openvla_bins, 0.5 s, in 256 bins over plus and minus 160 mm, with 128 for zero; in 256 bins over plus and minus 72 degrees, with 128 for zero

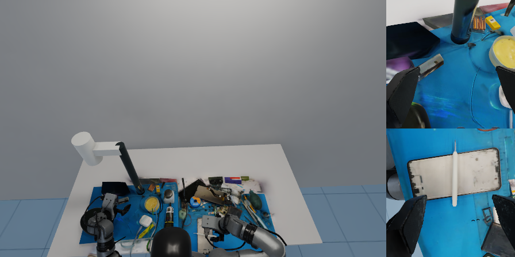R 86 463 904, -38 58 72, 14 -74 66, 69. L -343 358 954, 28 -14 95, 95 18 -25, 82. Camera 1082, 0 -67 -74

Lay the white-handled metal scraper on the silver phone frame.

128 127 128 129 128 128 218 128 128 128 128 128 128 255
